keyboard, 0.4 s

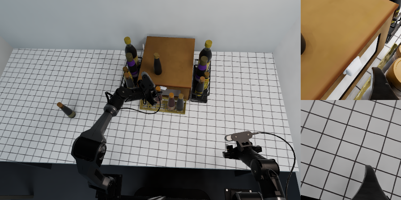R 274 851 182, -9 85 51, 99 1 16, 50. L -43 831 452, 69 60 41, 50 2 -87, 26. Camera 1029, -9 90 43, 100 10 0

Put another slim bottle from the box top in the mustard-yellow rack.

L> d2 f16 e1 x26
